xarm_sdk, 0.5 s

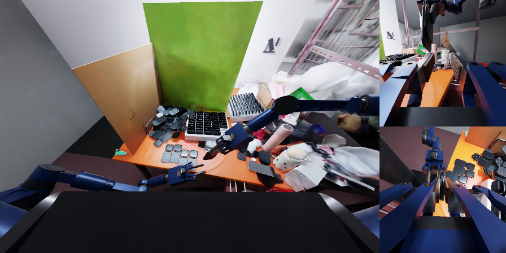R 284 -112 221, -11 64 -76, 99 16 0, 7. L 241 -63 122, 18 -96 22, -98 -19 0, 30. Base. Camera 21 -1 682, 68 1 -73, 1 -100 0
right.set_servo_cartesian([283.9, -112.4, 220.8, 180.0, -40.4, 99.4])
right.set_gripper_position(83)
left.set_servo_cartesian([241.3, -63.0, 122.1, 0.2, -77.0, 100.7])
left.set_gripper_position(333)
base.move(0.0, 0.0, 0.0)

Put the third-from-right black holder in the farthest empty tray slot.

right.set_servo_cartesian([442.3, -212.4, 190.8, 179.5, -30.9, 91.6])
right.set_gripper_position(0)
left.set_servo_cartesian([241.5, -62.8, 122.0, 0.0, -77.0, 101.0])
left.set_gripper_position(343)
